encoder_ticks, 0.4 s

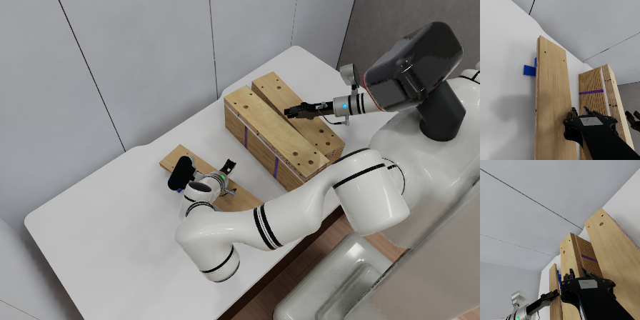R joints 0 97 -136 -102 -19 11 114, 375 -70 170, 74 55 -39, -4 -54 -84, 24. L joints -26 -75 142 73 -131 -26 12, 382 172 95, 38 -60 -70, 10 -73 68, 23. Camera -90 553 1032, 42 -38 -82, -67 -74 0
2054,3148,501,883,1833,2178,3344,24,1756,1193,3661,2876,556,1755,2188,23

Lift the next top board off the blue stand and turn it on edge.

2051,3128,503,869,1840,2176,3349,24,1803,1234,3613,2868,534,1692,2231,30
